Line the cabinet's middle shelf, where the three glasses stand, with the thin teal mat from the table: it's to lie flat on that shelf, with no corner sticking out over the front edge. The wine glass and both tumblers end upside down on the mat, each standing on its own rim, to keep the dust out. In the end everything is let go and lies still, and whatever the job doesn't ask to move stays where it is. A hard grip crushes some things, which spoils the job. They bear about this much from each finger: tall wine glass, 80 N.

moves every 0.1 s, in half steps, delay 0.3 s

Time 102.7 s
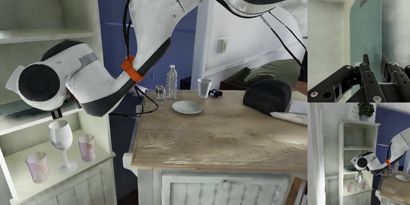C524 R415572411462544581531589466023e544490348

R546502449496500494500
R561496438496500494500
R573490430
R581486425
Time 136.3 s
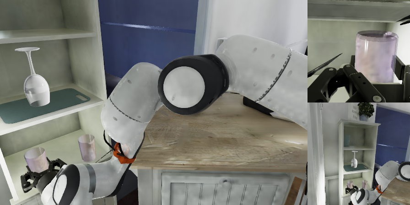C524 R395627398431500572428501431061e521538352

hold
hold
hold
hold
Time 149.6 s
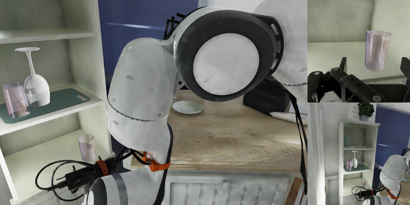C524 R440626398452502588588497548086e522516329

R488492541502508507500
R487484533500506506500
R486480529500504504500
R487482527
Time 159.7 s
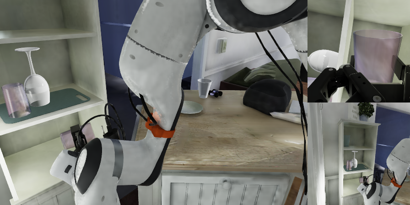C524 R437595397456499590509599505061e535497335

R512444498471506551490
R512446498471506551490
R510446497471504551490
R509446499471504553490
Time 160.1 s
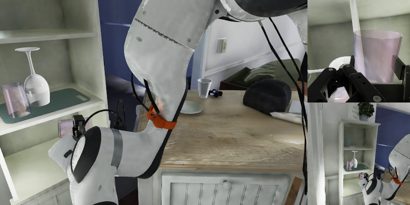C524 R436587396457498590483598494061e538492335

R509446499471504553490
R511448500471506553490
R510448497473506552490
R510448497473504552490
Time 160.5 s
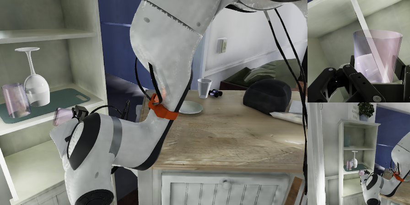C524 R435579396457499590459589482061e542488335

R507450498473504552490
R507454503471504553490
R508456507471504553490
R504460512471504551490
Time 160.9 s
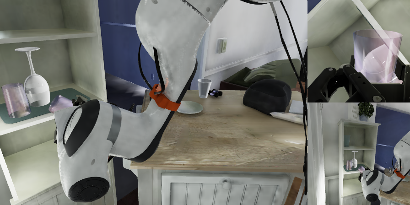C524 R434571395457498590438573472061e546485335

R502464518471504551490
R499474525471504551490
R492480531471504553490
R485488544472504554490
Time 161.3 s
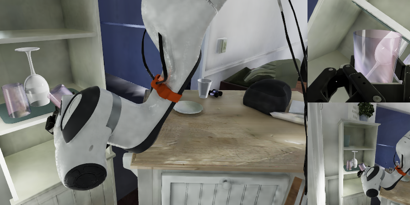C524 R434565396457498590422551464061e549483335

R478492551472504554490
R467498568477502547490
R455504581480502539490
R455508575486502529490
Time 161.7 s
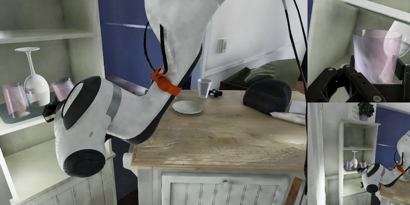C524 R433562400458500591412524459061e550482336

R451514580491502518490
R446516582496502511490
R448514576497500507490
R450512577
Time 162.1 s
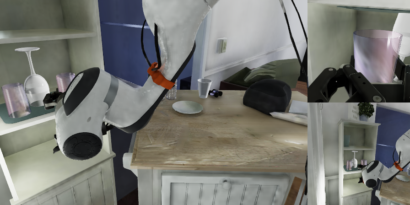C524 R430561410459500591409504459061e549484340

R451512575
R453510570
R456508562
R463508545
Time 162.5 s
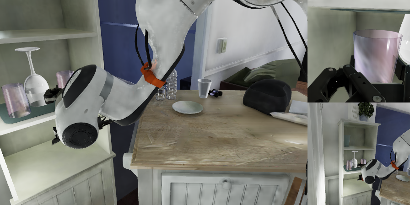C524 R425562421458500591409502458061e546488344

R468510537
R470512531
R474516528
R477520525
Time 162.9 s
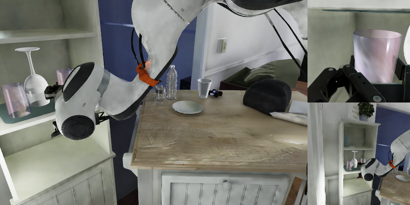C524 R422562428459500591409500459061e543491347

R482522519
R484524513
R486522509
R487522510
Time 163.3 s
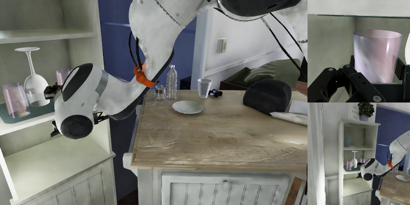C524 R420563431458500591409500458061e542493349

R488520508
R488518508
R488514508
R488508508
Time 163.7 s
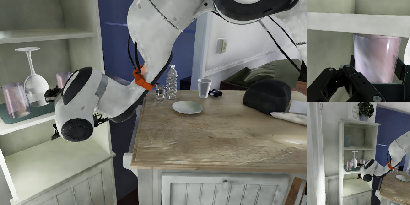C524 R420566431458501591409501458061e540495349

R490504509
R490502509
R490502509
R493504508
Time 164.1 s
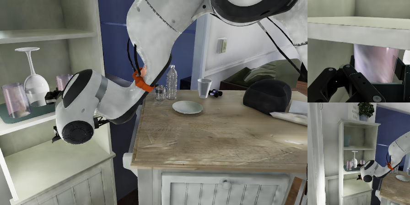C524 R420568431458502591409502458061e540495350

R495504507
R498502506
hold
hold
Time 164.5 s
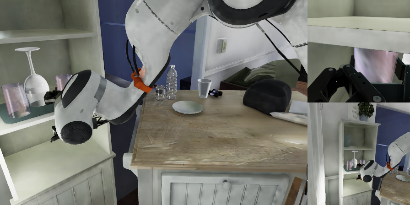C524 R418568432458501591409500458061e539496350

hold
R503502497
R503502497
R503502497
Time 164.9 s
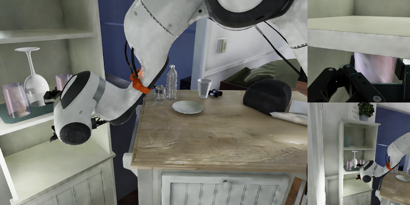C524 R418568432459500591409500459061e539497350

R503502497
R503502497
R503502497
R503502497
R503502497
hold
R503502499500500500524
R503502499500500500524
R502500501500500500524
R499498502500500500518
R499494504500500500509
R499494504
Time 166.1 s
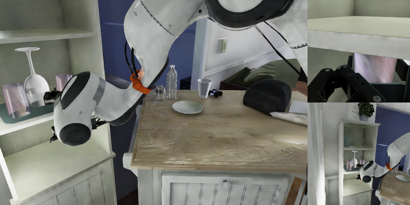C524 R418568432459500591409500459072e539497350

R504492489
R511492472
R523490447
R536486426
R539482429
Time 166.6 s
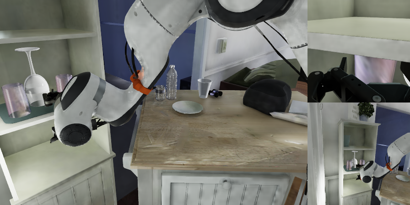C524 R418569431459500591409500459086e539497350

R545480423
R551478419
R554480418
R558480413
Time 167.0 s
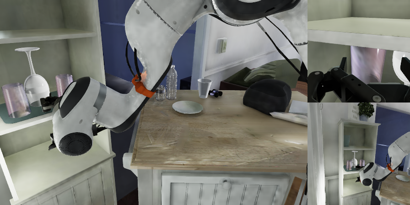C524 R420569423458500591409500458086e540494347

R559480411
R559480416
R570474427500506500500
R583470436500510500500
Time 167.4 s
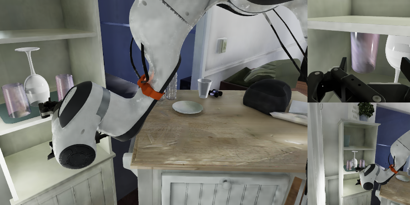C524 R426569410457500591409500457086e543489343

R585468448500510500500
R594464468498514499500
R601460488497516501500
R604458504497518501500
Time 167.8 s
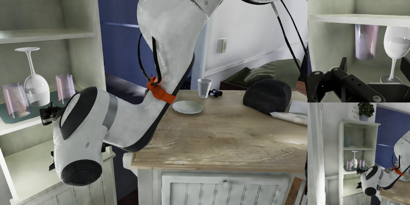C524 R434567399459500591409501459086e548484338

R603456513499518502500
R597458515499518502500
R588464516499516502500
R576470515497514501500
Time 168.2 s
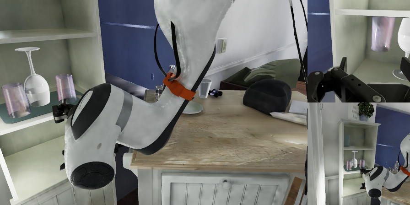C524 R446564397466500594406501466086e554479335

R554476511497510501500
R547480512497510501500
R541482510497508501500
R541482512497508501500
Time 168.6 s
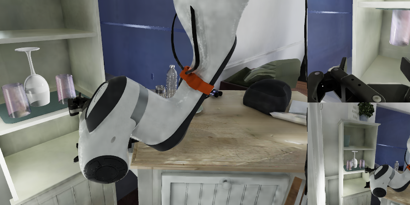C524 R457560399472499596404501472086e561475332

R537484510497508501500
R534482511497508501500
R532484511497508501500
R530484510497508501500
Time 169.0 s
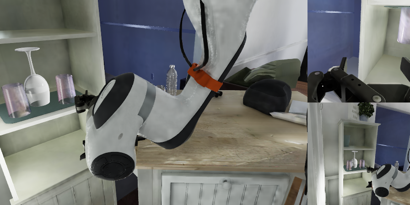C524 R461558399474499597403501474086e564474332

R530484510497508501500
R525486508496508500500
R519488507496506500500
R513490505496506500500
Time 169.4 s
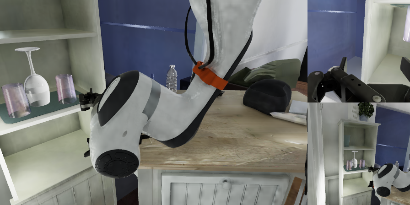C524 R464557400476499597403501476086e565473331

R511492504
R510492506
R509492506
R507492505
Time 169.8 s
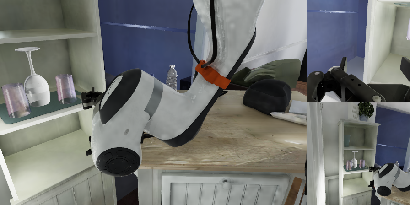C524 R466557400477499597403501477086e567473331

R502494501
hold
R497502497
R495504496
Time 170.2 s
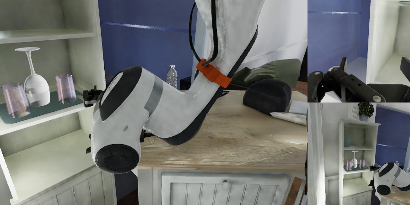C524 R467556401479499598402500479086e567472331

R497504497
R498502499
hold
hold
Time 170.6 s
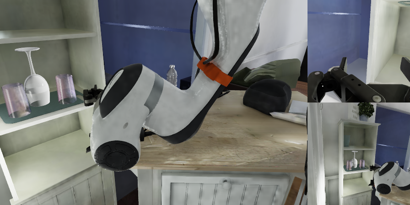C524 R467555401479500598402500479086e568472330

hold
hold
hold
hold
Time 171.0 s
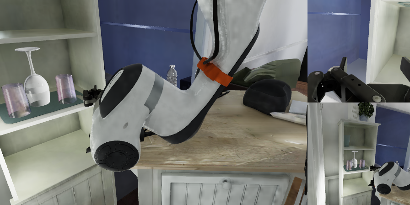C524 R467555401479501598402500479086e568472330

hold
hold
hold
hold
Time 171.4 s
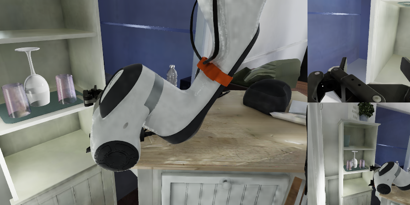C524 R467555401479501598402500479086e568472330

hold
hold
hold
hold
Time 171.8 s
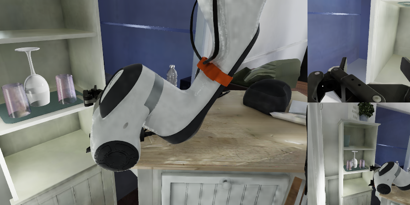C524 R467555401479501598402500479086e568472330

hold
hold
hold
hold
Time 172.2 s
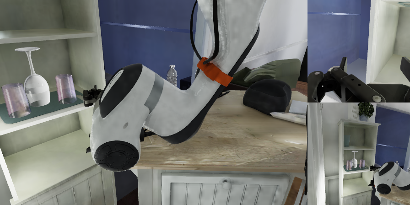C524 R467555401479501598402500479086e568472330

done
